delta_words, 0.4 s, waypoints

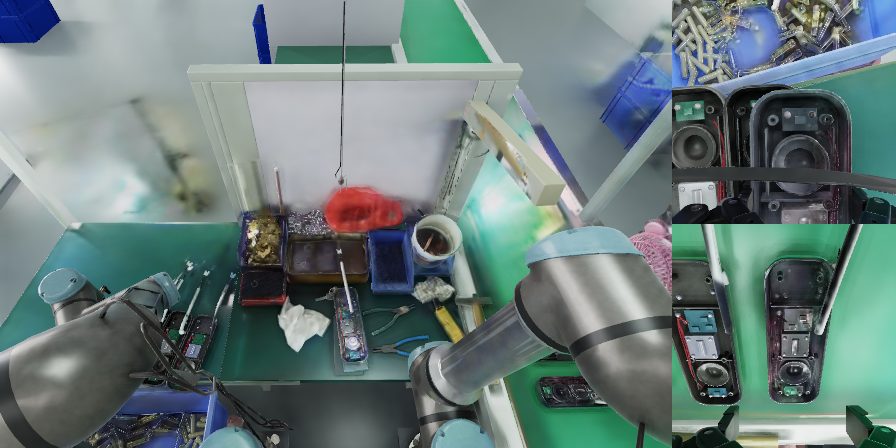R 614 861 236, -50 87 -1, 2 0 -100, 88. L -547 939 346, 1 100 0, -98 1 22, 73. Camera 980, 0 78 63, 100 0 0

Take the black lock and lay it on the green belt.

R left 125 up 1 away 61 tipaway 0 L right 3 up 55 away 1 tipleft 1 close 23
